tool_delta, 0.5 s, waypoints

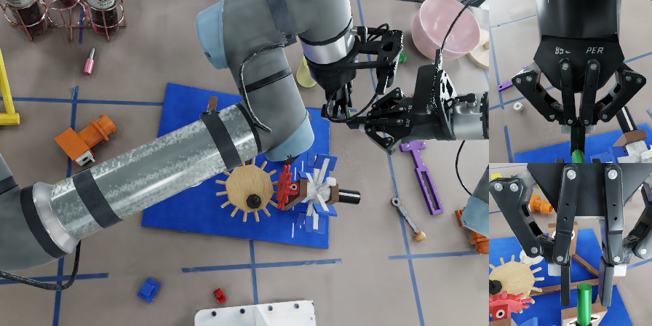R 341 599 318, -62 75 23, 29 -5 95, 4. L 306 571 329, 53 84 -12, -29 5 -96, 30. Camera 850, 19 92 34, 98 -20 0

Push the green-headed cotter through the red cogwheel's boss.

R500500500500500500496 L503501510500500500500
